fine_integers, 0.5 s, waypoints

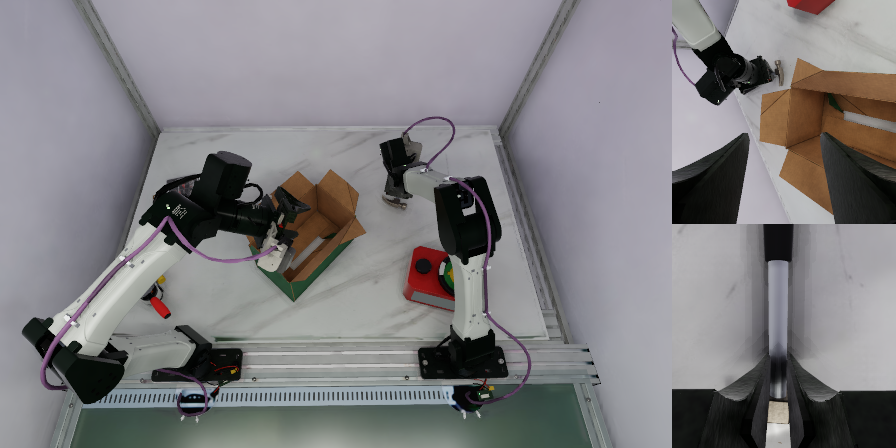R 494 -206 18, 59 -22 -77, -31 -95 3, 14. L 213 58 307, 9 -84 -54, -53 42 -74, 59. Camera -184 -6 960, 51 -1 -86, -1 -100 0
49405,-20646,1845,28086,-4373,9937,1389,21289,5769,30747,7810,-24838,13918,5940

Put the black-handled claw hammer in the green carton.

49243,-20493,5854,28224,-4260,9704,0,21290,5777,30735,7827,-24834,13908,6048
